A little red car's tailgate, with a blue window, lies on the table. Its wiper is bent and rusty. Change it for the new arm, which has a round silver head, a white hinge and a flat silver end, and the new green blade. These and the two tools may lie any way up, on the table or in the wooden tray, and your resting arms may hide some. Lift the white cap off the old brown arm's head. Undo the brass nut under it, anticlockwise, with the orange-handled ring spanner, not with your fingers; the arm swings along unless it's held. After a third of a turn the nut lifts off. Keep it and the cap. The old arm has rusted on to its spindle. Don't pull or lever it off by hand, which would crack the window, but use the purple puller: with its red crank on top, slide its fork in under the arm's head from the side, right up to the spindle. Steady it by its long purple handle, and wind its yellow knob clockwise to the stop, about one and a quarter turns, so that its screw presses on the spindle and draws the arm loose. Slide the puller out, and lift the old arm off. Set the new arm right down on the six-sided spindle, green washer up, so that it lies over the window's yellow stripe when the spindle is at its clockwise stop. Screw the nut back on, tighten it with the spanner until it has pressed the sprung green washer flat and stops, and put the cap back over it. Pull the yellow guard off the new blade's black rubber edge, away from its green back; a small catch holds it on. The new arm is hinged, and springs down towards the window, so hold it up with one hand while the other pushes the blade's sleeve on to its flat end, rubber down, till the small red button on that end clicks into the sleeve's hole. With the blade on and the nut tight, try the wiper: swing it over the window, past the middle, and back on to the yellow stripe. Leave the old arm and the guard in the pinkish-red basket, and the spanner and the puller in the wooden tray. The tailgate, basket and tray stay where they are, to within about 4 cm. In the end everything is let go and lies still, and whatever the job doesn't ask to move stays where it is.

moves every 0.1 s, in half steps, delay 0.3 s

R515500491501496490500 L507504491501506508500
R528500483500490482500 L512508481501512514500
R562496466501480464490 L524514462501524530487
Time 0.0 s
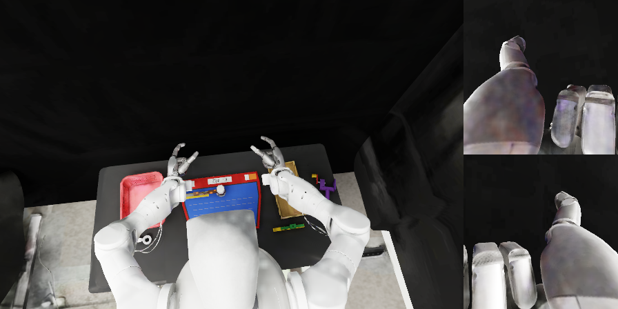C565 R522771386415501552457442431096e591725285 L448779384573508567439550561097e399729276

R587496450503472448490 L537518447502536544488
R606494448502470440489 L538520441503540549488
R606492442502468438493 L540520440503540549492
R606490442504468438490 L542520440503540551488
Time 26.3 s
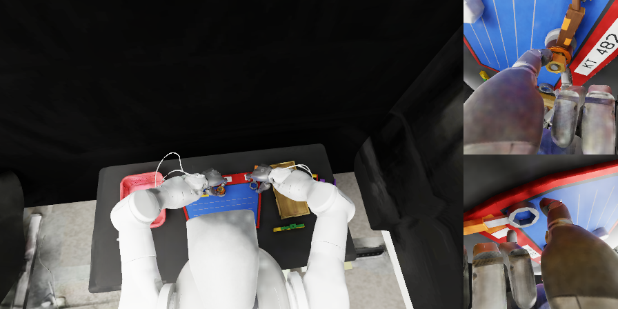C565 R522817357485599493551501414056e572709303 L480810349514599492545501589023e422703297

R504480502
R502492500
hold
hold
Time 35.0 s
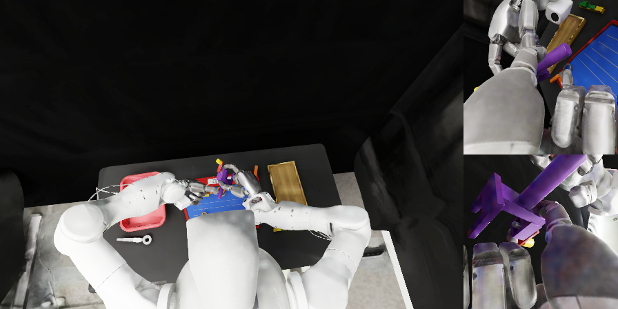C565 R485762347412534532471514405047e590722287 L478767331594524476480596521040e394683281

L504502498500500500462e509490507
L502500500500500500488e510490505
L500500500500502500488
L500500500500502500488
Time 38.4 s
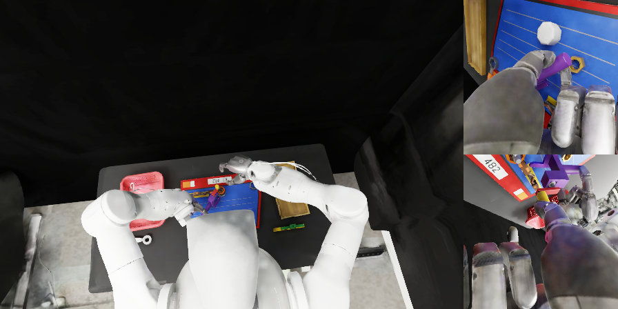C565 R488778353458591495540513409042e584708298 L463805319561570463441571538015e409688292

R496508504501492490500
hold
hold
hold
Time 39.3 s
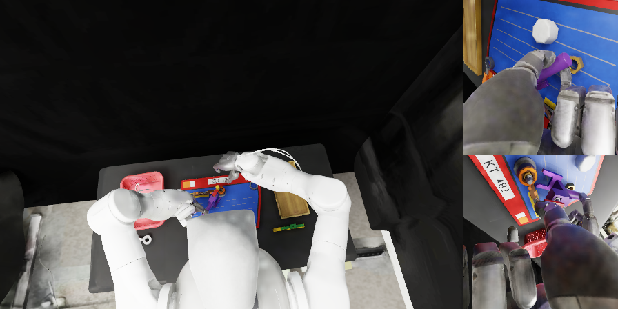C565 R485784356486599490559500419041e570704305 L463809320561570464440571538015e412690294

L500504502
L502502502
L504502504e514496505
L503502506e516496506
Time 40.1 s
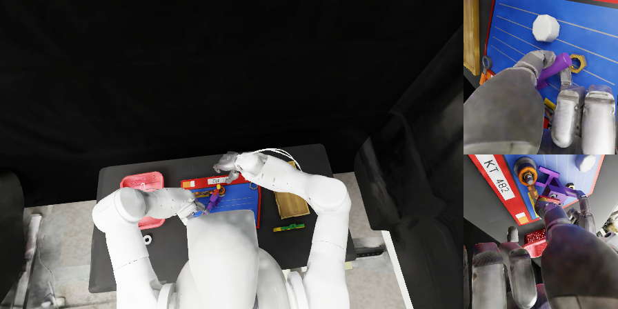C565 R485784356486599490559500419041e570704305 L464810321560571463440571537015e415691295

L504500504
L503500506
L503500506
L504502504
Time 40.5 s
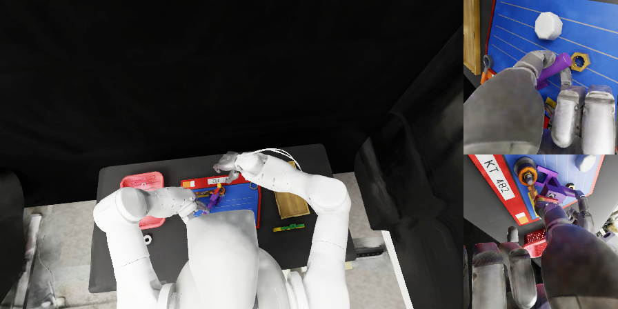C565 R485784356486599490559500419041e570704305 L465810322560571463440571537015e416691295

L502502504
L502500504
L504500504e514496505
L504500504e516496506
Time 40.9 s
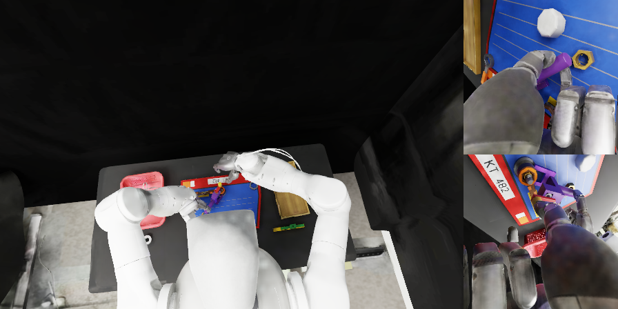C565 R485784356486599490559500419041e570704305 L465810324560571463440571537015e417691296

L503500506
L503500506
L504500504
L504500504
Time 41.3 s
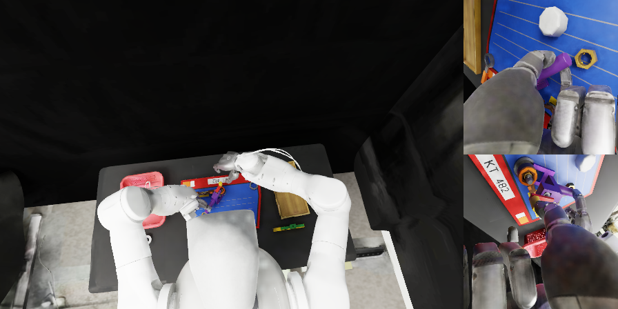C565 R485784356486599490559500419041e570704305 L466810324560571463440571537015e418691296

L503500506
L503500506
L504502504
L504502504
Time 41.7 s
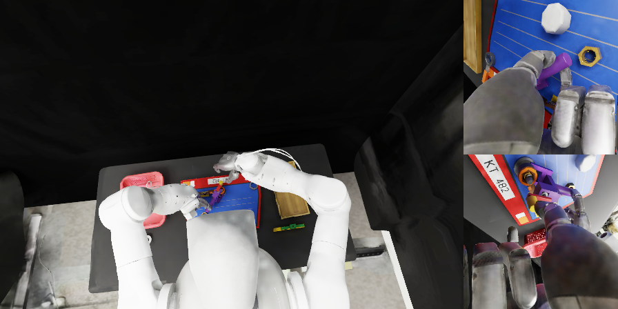C565 R485784356486599490559500419041e570704305 L467810326560571463440571537015e419691297

L502500504
L502500504
L503500506
L503500506e514498503
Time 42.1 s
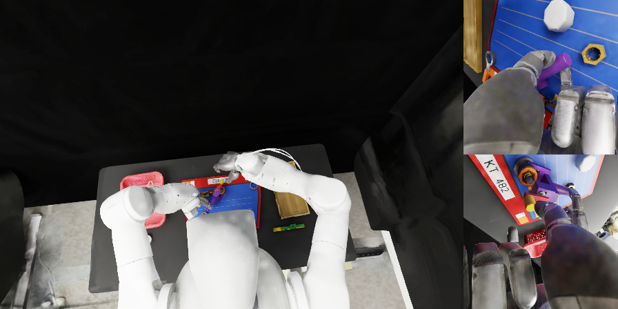C565 R485784356486599490559500419041e570704305 L467810327560571463440571537015e420691297

L504502504e516498504
L503500506
L504500504
L504500504
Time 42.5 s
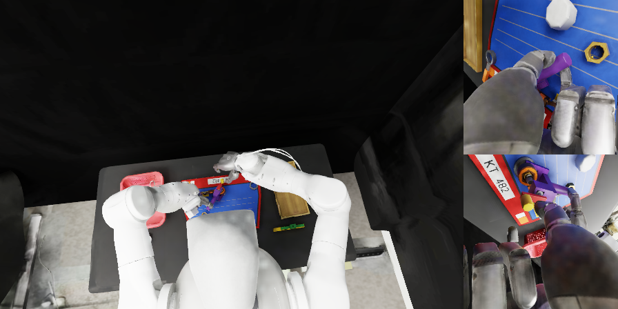C565 R485784356486599490559500419041e570704305 L468810328560570463440571537015e421691297

L503500506
L503500506
L504502504
L504502504
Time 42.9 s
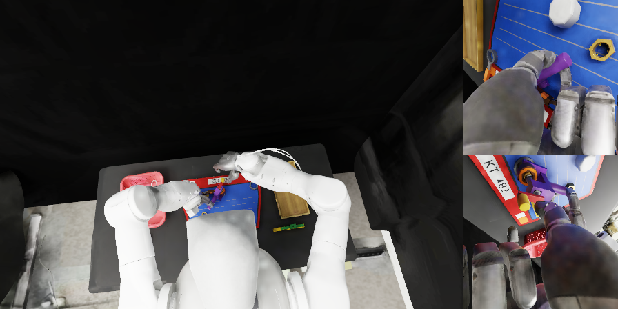C565 R485784356486599490559500419041e570704305 L469810329560571463440571537015e423691298

L502500504
hold
hold
hold
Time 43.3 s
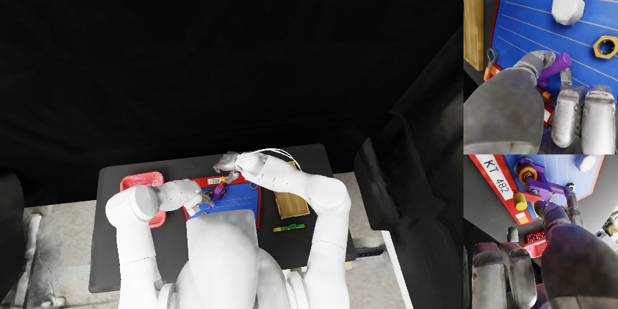C565 R485784356486599490559500419041e570704305 L469810330560571463440571537015e423692298

hold
R500508500
R498516500
R496530498
R496542498502500502500
R496532498
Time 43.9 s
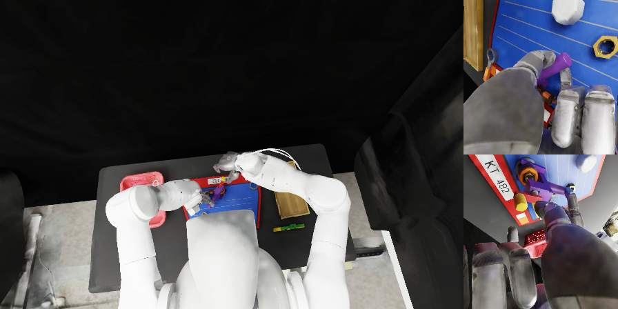C565 R485785356486599490559501419041e570704305 L469810330560571463440571537015e423692298

R498518498
R498508500500500500460
R498504500500500500460
R500500500500500500487
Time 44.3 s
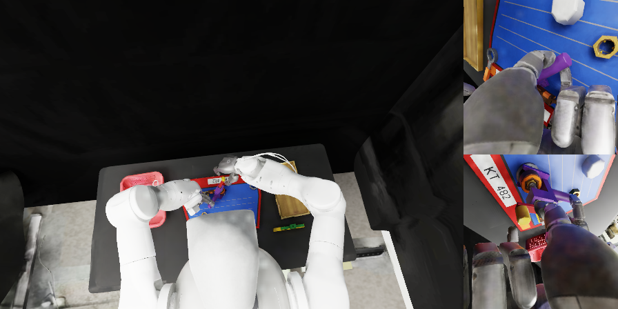C565 R485792356485599491559501419041e568708305 L469810330560571463440571537015e423692298

R500500500500500500487
R500500500500500500487
hold
R504500496
R509500495
R513500489
R515502485
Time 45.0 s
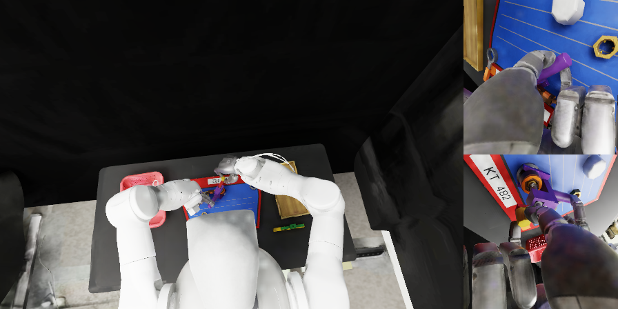C565 R485793356485599491559502419016e568708305 L469810330560571463440571537015e423692298

R514502475
R513502467
R505502464
R498502462
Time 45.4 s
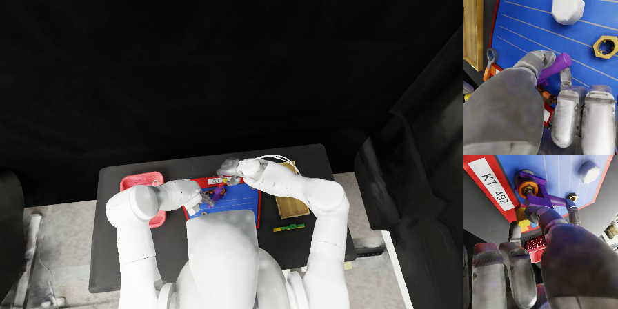C565 R487793353485599491559502419016e571708304 L469810330560571463440571537015e423692298

R487502465
R479502470
R472502477
R466502483
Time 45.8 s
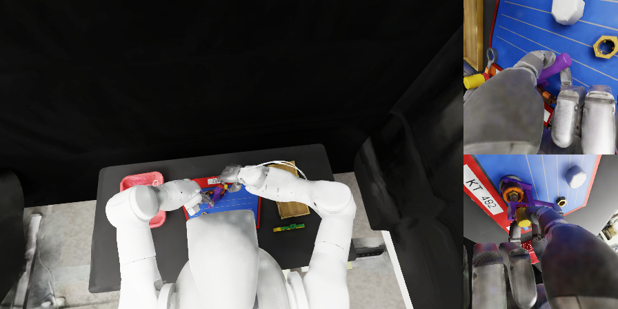C565 R487793346485599491559502419016e575707303 L469810330560571463440571537015e423692298

R463504492
R462504502
R467502513
R470502519
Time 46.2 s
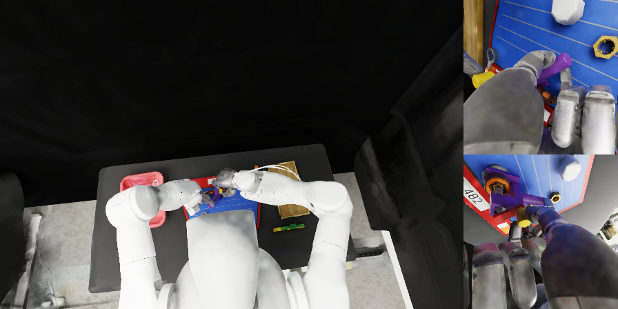C565 R482793341485599491559502419016e573708303 L469810330560571463440571537015e423692298

R477504528
R483502532
R493502535
R502502538
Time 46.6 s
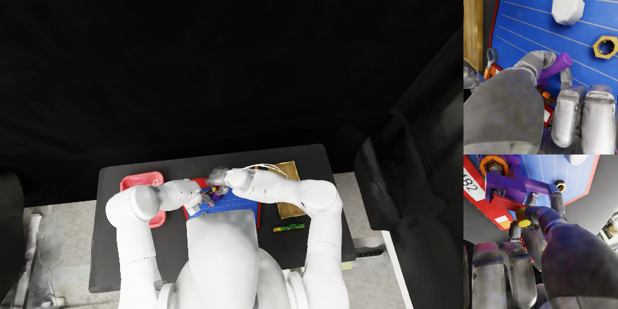C565 R474793344485598491559502419016e566710305 L469810330560570463440571537015e423692298

R512500537 L502498500
R521500536
R531502531
R536502524
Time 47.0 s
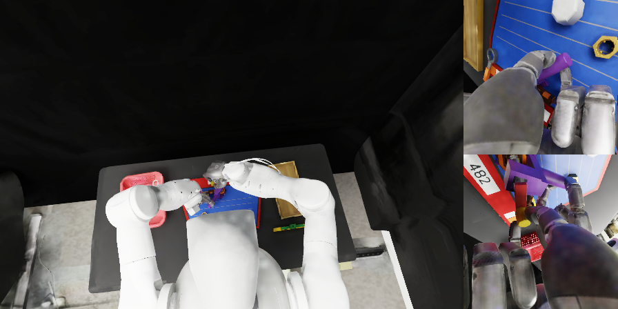C565 R472794351485598491560501420016e560710306 L469810330560570462440571537015e423692298

R543500512 L500498500
R548502505
R541502492
R536502483
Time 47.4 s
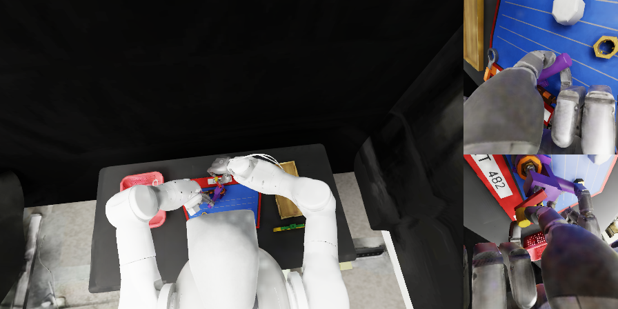C565 R477793356484598491560502420016e561710306 L469810330560571463440571537015e423692298

R531502475 L500500500
R525502466 L500498500
R514502463
R504502460
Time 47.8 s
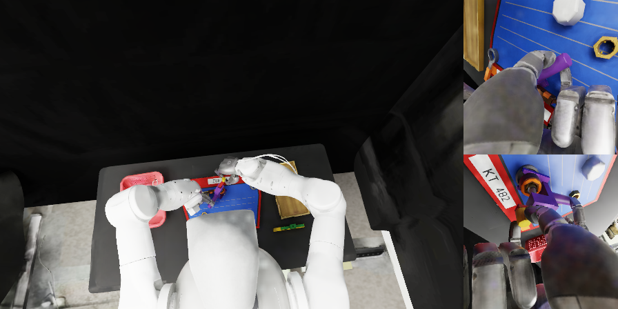C565 R486793355485598492559502419016e569708304 L469810330560571463440571537015e423691298

R501502472
R497502486
R499502492
R500502496
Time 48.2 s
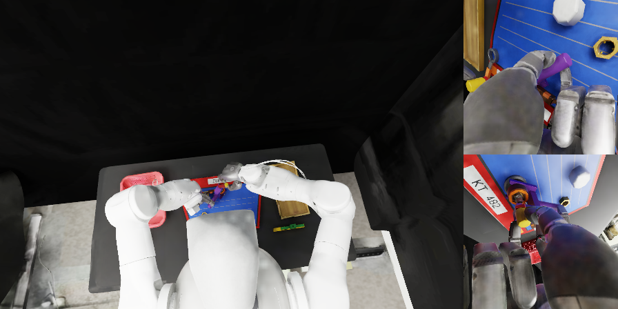C565 R488793348485599492559502419015e574707303 L469810330560571463440571537015e423691298

hold
R500502498
hold
hold
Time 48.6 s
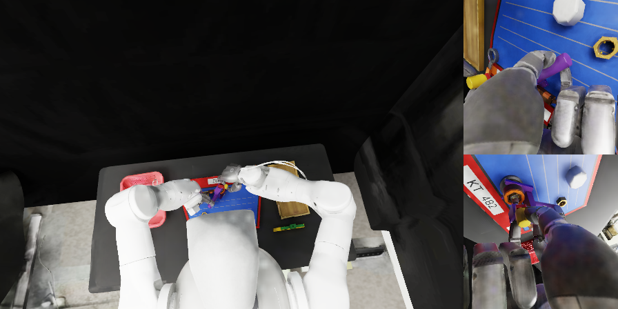C565 R488793347485599492559502419015e575707302 L469810330560571463440571537014e423691298

hold
hold
R499504494
R499504492
R500500500
R500500500
R500500498
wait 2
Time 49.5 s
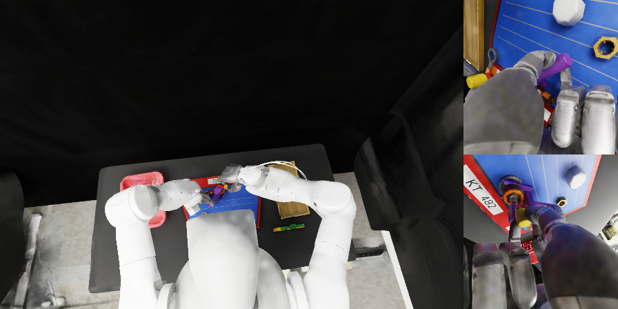C565 R488793346485599492559502419015e575707302 L469810330560571463440571537014e423691298

hold
R500498496
R499498494
R498498496
R500500500
R500500500
hold
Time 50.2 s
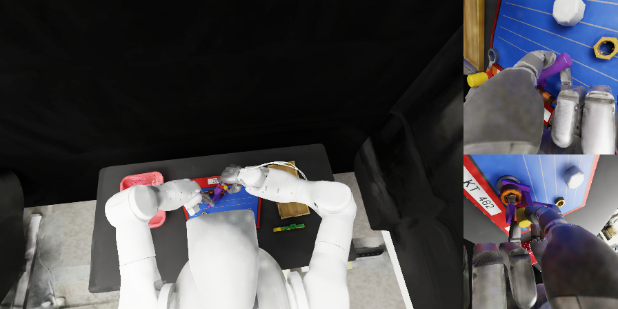C565 R487793345485599491559502419015e575707302 L469810330560570463440571537014e423691298

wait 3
R498500498
R496500496
R497500494
R496500496
R496500496
R494500495
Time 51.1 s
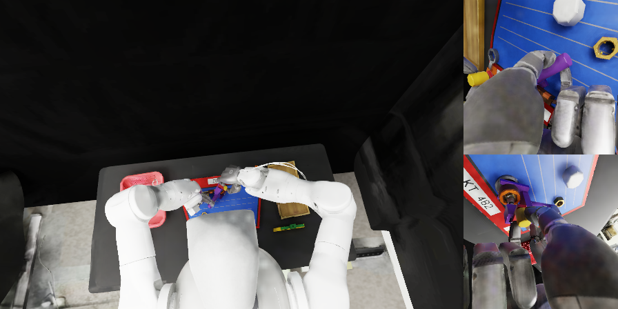C565 R487793345485599491559502419015e575707302 L469810330560570463440571537014e423691298

R495500493
R496500496
R496500496
R494500495
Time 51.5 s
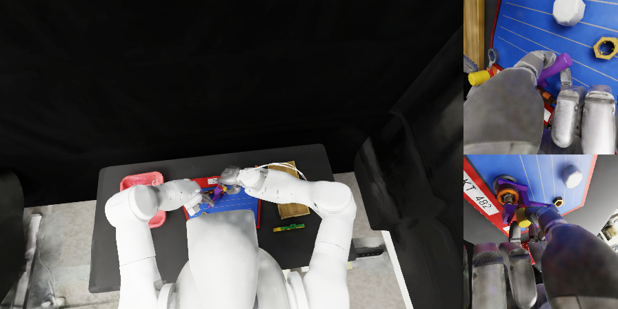C565 R487793344485599491559501419015e575707302 L469810330560570463440571537014e423691298

R492500495
R494500495
R500500500
hold
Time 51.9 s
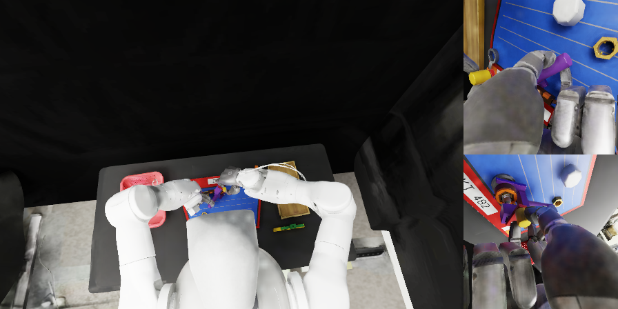C565 R486793343486599491559501419015e575707302 L469810330560571463440571537014e423691298

hold
hold
hold
R498500498500500500527
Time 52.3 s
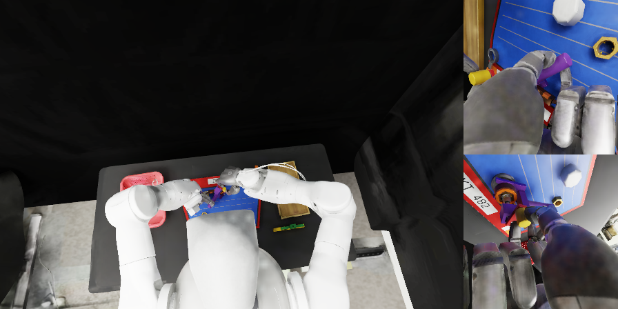C565 R486793343486599491559501419015e575707302 L469810330560571463440571537014e423691298

R498500500500500500527
R500500500500500500519
hold
hold
hold
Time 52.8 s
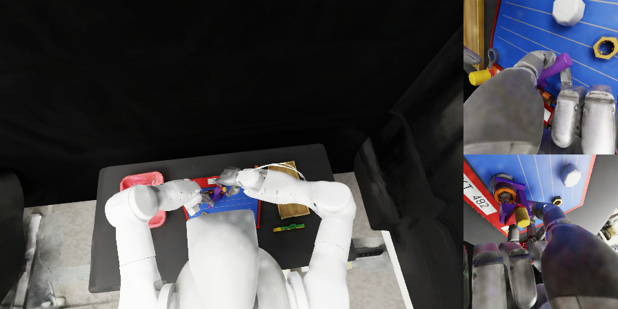C565 R486793343485599491559501419035e575707303 L469810330560571463440571537014e423691298

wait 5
R500488500 L498500498
R502476500 L497500494
R504458504499508510500 L488500481
R506442505498516520500 L481500470
R508464503499512514500 L476498461
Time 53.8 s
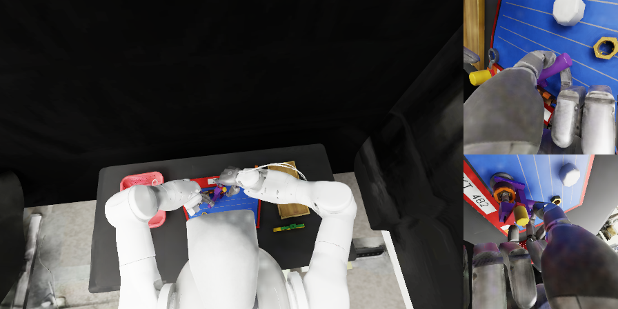C565 R486791343485599491559501419037e576706302 L469809330560571463440571537014e423691298

R504492502 L472498457
L479478464
L487456471498498496490
R504476502498516524511 L509428495494490481490
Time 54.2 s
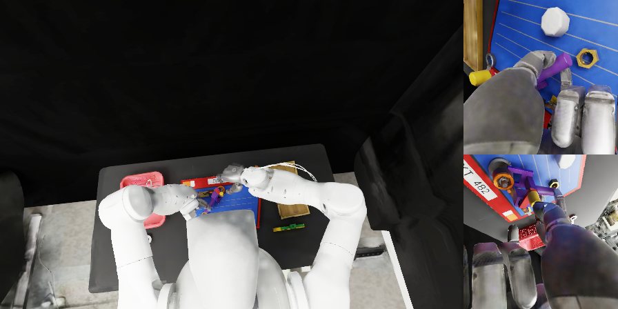C565 R487783344476597492553506415037e582704300 L465809323560571463440571537014e419688296

R508452503494534546511 L531410513491484469490
R516450504493540552512 L548402527490480461490
R516452504493540554509 L557398534488476457490
R516452502493540556511 L555402533488478457490
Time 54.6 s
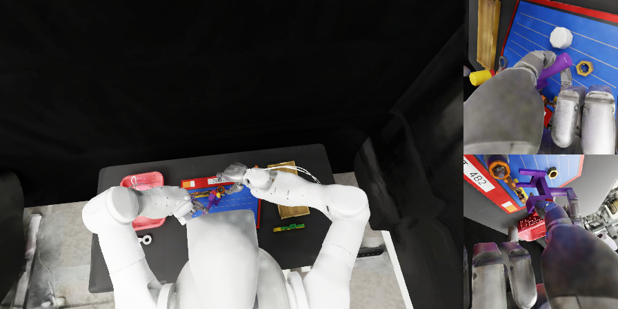C565 R486781344468594493548510413042e584705299 L465800319566565463444576534014e413681293

R514452501493542556508 L551406529488480457490
R512454501491540551500 L536432522493484469490
R512454501493536550500 L523460512496490483490
R508468501495526536500 L510484503497496492490
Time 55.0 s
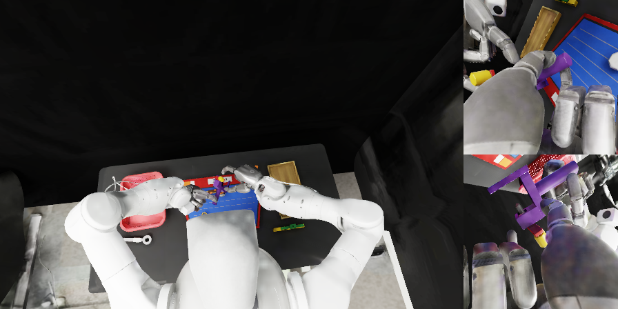C565 R489768345428569506508517402058e595712288 L478775327590534473470594518014e404678287

R504484498496516522500 Le492508497
R502492500499508510500
hold
hold
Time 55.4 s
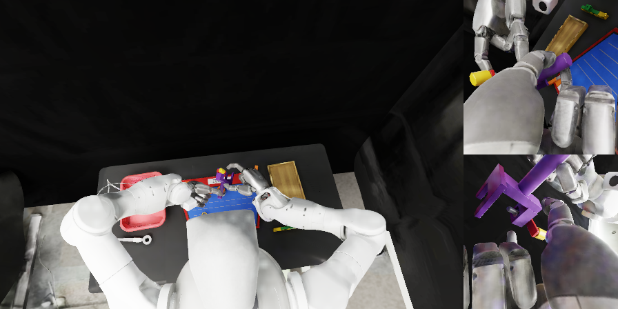C565 R491760345414546521482511402060e598717283 L482768330595522479480597514014e401678285

hold
R492502503
R483506506
R471514509
R463518512
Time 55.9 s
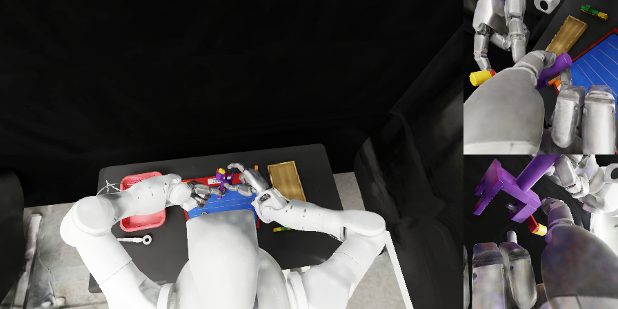C565 R491759345413542524478510403060e598718282 L482768330595522479481597514014e400679285

R471514507e478534500
R482508504e487532491
R492510499498502498460
R496502500500502498460
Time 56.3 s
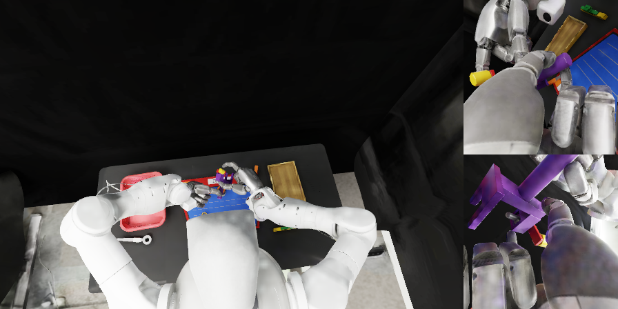C565 R486761347413542524478510403060e593721285 L482768329595522478480597513014e400679285

R500500500500500500460
R502500500500500500460e501508492
R502500500500500500460e501508492
hold
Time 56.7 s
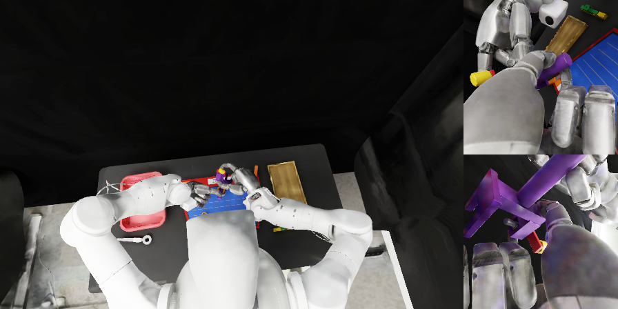C565 R483762347413543525478510403048e592725284 L482768329595522479480597513014e400679285

hold
hold
L500500500500500500521
L500500500500500500521
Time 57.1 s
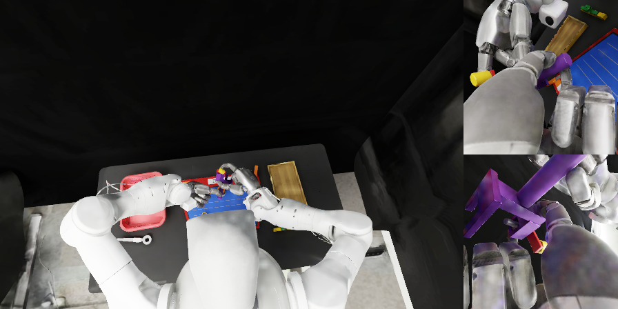C565 R483762347413543524478510403048e592726284 L482768329595522478480597513014e400679285

L500500500500500500516
L500500502
hold
hold
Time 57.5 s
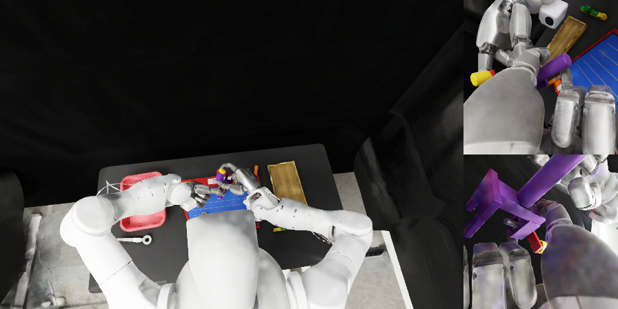C565 R483762348413542525478510403048e592726283 L482768329595522478481597513029e400679285

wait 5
L490498501
L480494504
R514508505501498494490 L467498511508504503500
R527518511501496488490 L458504516514508505500
R560534522502492476490e528484485 L474524522529516511508
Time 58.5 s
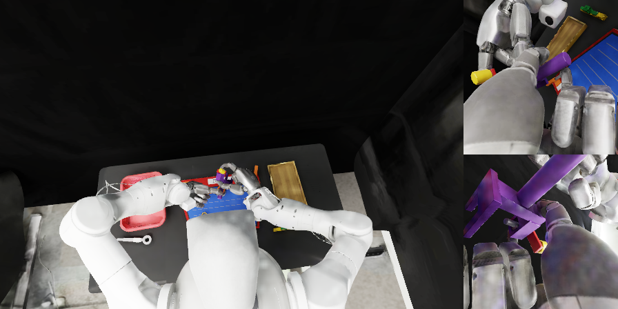C565 R483762347413543525478510403048e592726283 L481768330595522478481597513031e400679285

R587550531501488464490e536472483 L492542523543524516508
R603558536502486460490 L500552522548530519511
R603556536504486458490 L504554524550532521508
R603558536504486458490 L506556523550530521510
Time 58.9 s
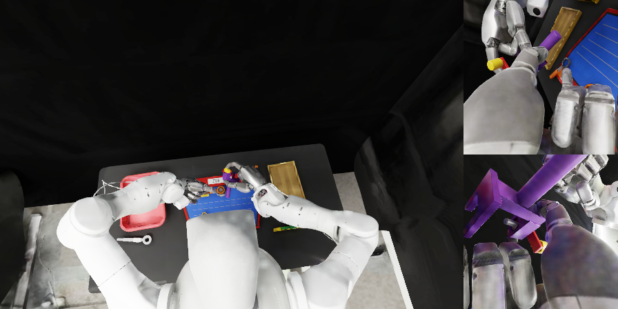C565 R490766350417551522483513402048e595724282 L475770333592529475477594527034e399678284

R601556538502486458490 L506556521550530519507
R601558538502486458490 L506558521552532519510
R601556538504486458490 L506558523552532519508
R601558536502486458490 L506558523550532519507
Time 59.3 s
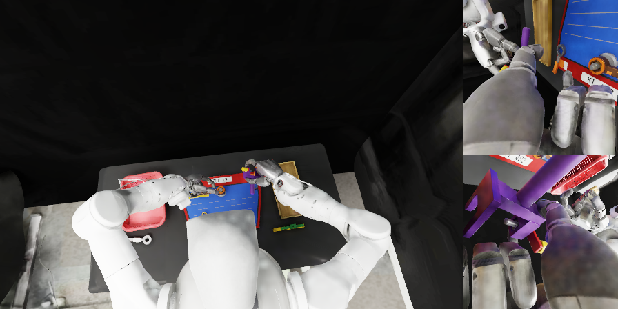C565 R515782358438577514501518402048e600716281 L475783339577557472476568569048e407682290

R601558536502486460490 L506558521550532521500
R597558536504486460490 L506554519548530519500
R595558535502486460490 L508552519546530519500e533548511
R574564527501488468490 L507538513535522513500
